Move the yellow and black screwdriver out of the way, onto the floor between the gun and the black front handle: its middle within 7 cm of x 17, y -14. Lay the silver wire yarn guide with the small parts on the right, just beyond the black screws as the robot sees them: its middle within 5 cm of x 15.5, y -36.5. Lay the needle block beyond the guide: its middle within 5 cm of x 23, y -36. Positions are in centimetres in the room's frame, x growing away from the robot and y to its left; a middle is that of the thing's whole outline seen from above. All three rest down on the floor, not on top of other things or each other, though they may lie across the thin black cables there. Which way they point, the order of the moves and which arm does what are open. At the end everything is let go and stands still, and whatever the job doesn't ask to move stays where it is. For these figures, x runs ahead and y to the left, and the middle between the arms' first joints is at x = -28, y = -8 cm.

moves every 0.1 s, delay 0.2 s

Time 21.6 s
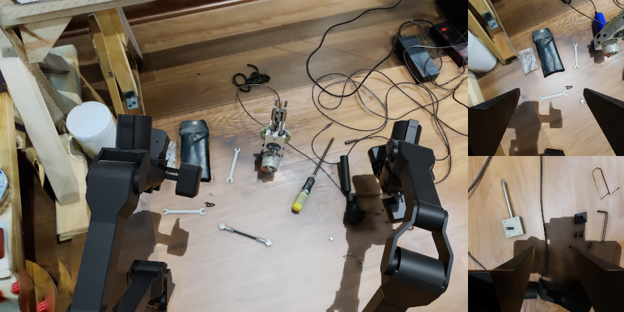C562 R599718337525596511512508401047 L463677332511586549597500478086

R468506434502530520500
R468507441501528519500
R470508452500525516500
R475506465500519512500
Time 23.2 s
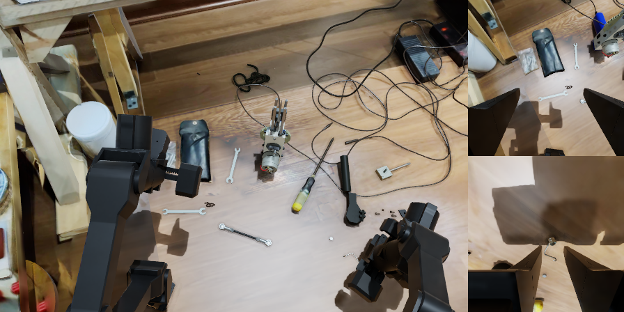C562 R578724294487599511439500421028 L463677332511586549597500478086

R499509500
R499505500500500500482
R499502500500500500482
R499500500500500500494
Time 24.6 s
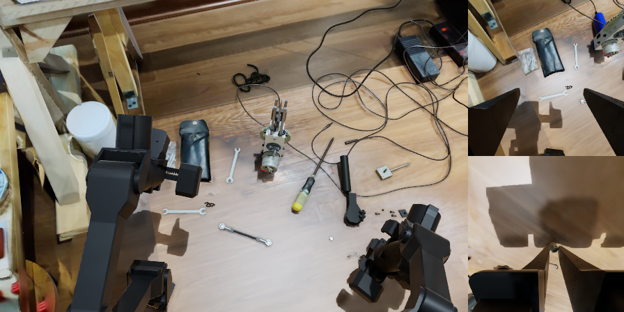C562 R580725294487599511438500421010 L463677332511586549597500478086

R502498500
hold
hold
hold
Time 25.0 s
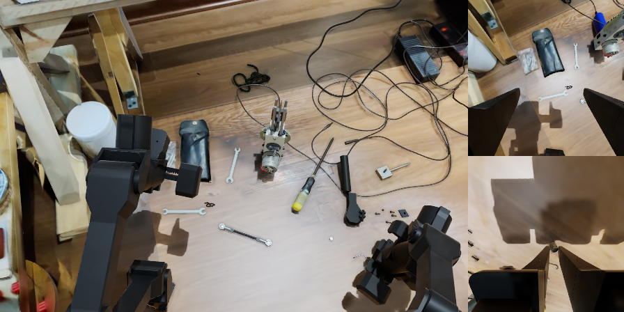C562 R582723293487599511439500421010 L463677332511586549597500478086

R502499503
R508497511500502500500
R516493523500505500500
R523491534500508500500
R528491543500510500500
R531493549500511499500
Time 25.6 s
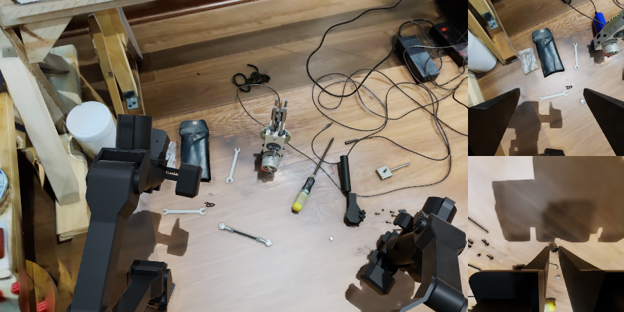C562 R586721299487599511435500424010 L463677332511586549597500478086

R532496551500512500500
R531500551500512500500
R529504547500511500500
R525506543501510500500
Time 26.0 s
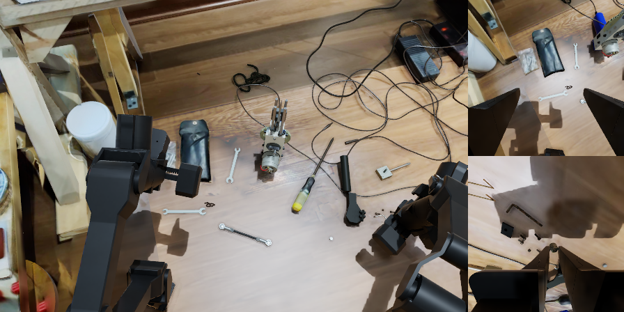C562 R598720318489599513424500435010 L463677332511586549597500478086

R520508536501509500500
R515507528500507500500
R509505516500504500500
R503502507
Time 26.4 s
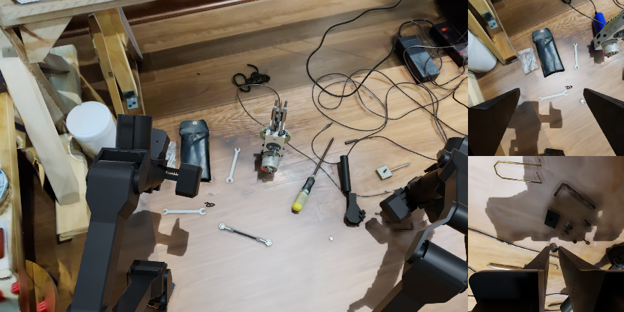C562 R608723334491599515416500446010 L463677332511586549597500478086

R501501501
hold
hold
hold
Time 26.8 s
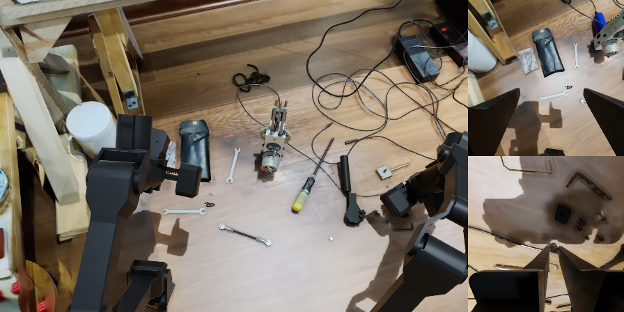C562 R609724336491599514414500448010 L463677332511586549597500478086

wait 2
R500506500
R500510501
R499512501
R499508501
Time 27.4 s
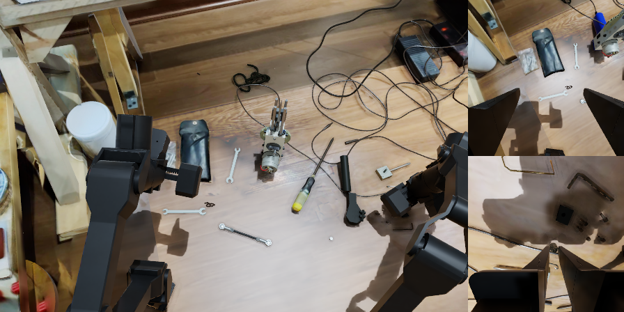C562 R610725337492599514414500448010 L463677332511586549597500478086

R500506500
R500503500
R499503500
R499502499499500500514
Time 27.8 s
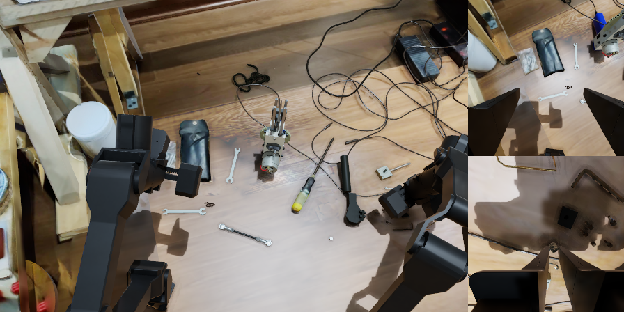C562 R609727337492599515415500448010 L463677332511586549597500478086

R499501500499500500514
R500499500500500500509
R501497499
R500492499
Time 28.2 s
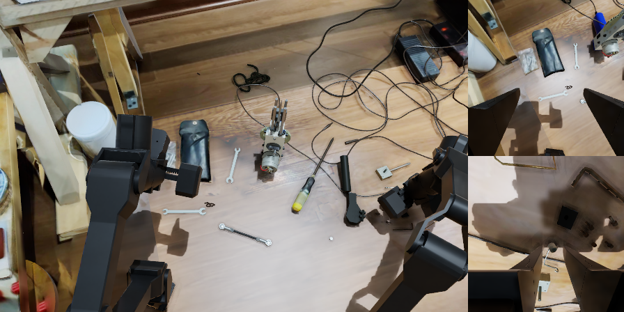C562 R609728337491599514415500448026 L463677332511586549597500478086

R500487498
R501485498
R500486498499500500540
R501485498500500500540
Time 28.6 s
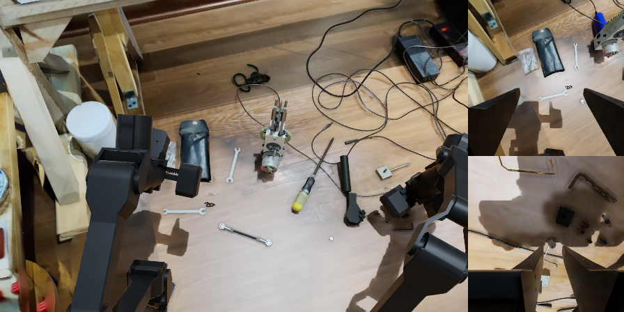C562 R610725336491599514415500448024 L463677332511586549597500478086

R501488499500500500540
R500494500500500500527
R500499500500500500514
hold
